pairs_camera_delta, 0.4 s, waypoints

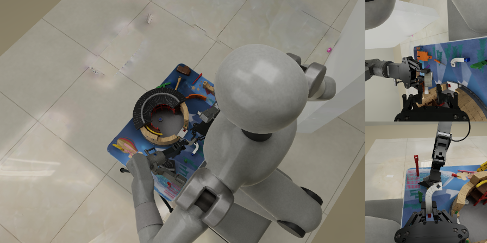R 54 79 1329, -58 79 20, -78 -61 16, 12. L 6 106 1289, 68 -28 68, -38 66 65, 27. Camera 1431, 0 -30 -95

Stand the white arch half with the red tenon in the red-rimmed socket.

R: position x=+0 y=+0 z=+0 grip=-12 | L: position x=+24 y=-10 z=+19 rotation rx=-0.1 ry=+0.3 rz=+0.1 grip=-1
